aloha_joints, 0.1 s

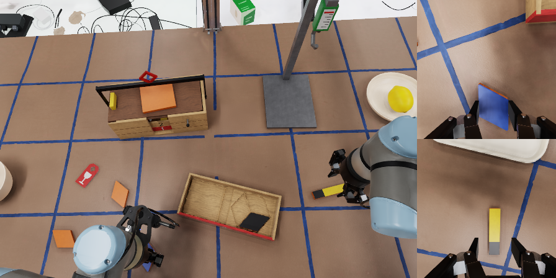R joints 75 -94 141 -137 -91 61, 363 -332 63, -1 0 -100, -97 -23 1, 52. L joints -102 -79 -158 -33 90 6, 201 195 16, -1 0 -100, -32 -95 0, 46. Camera 177 -12 798, 42 4 -91, -2 -100 -5
[-1.780, -1.375, -2.754, -0.575, 1.570, 0.112, 0.51, 1.307, -1.646, 2.454, -2.386, -1.580, 1.071, 0.59]

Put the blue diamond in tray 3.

[-1.780, -1.375, -2.754, -0.575, 1.570, 0.112, 0.07, 1.303, -1.637, 2.462, -2.403, -1.580, 1.069, 0.58]
